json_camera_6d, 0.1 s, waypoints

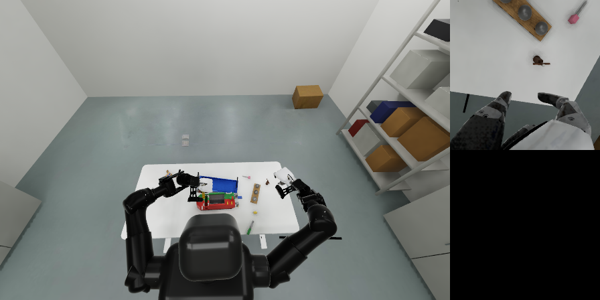R 330 194 1080, -9 46 88, -35 -85 41, 31, tips 0 123 194, 0 173 211, -15 121 160, -37 126 155, -59 132 151. L -137 268 1072, -28 56 78, 95 5 31, 16, tips 6 109 200, 7 161 212, 18 115 159, 40 119 155, 62 123 151. Camera 1141, 2 -63 -77
{"right": {"position": [0.330, 0.194, 1.080], "rotation": [-0.934, 0.268, -0.235, -0.345, -0.845, 0.408], "gripper": 0.031, "thumb": [0.000, 0.123, 0.194], "index": [0.000, 0.173, 0.211], "middle": [-0.015, 0.121, 0.160], "ring": [-0.037, 0.126, 0.155], "little": [-0.059, 0.132, 0.151]}, "left": {"position": [-0.137, 0.268, 1.072], "rotation": [-0.133, -0.830, 0.542, 0.950, 0.050, 0.308], "gripper": 0.016, "thumb": [0.006, 0.109, 0.200], "index": [0.007, 0.161, 0.212], "middle": [0.018, 0.115, 0.159], "ring": [0.040, 0.119, 0.155], "little": [0.062, 0.123, 0.151]}}

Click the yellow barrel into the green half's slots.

{"right": {"position": [0.330, 0.195, 1.080], "rotation": [-0.938, 0.258, -0.232, -0.335, -0.848, 0.411], "gripper": 0.037, "thumb": [0.000, 0.124, 0.193], "index": [0.000, 0.172, 0.211], "middle": [-0.015, 0.121, 0.160], "ring": [-0.037, 0.126, 0.155], "little": [-0.059, 0.132, 0.151]}, "left": {"position": [-0.123, 0.291, 1.087], "rotation": [-0.072, -0.876, 0.476, 0.971, 0.049, 0.235], "gripper": 0.000, "thumb": [0.006, 0.109, 0.200], "index": [0.007, 0.161, 0.212], "middle": [0.018, 0.115, 0.159], "ring": [0.040, 0.119, 0.155], "little": [0.062, 0.123, 0.151]}}
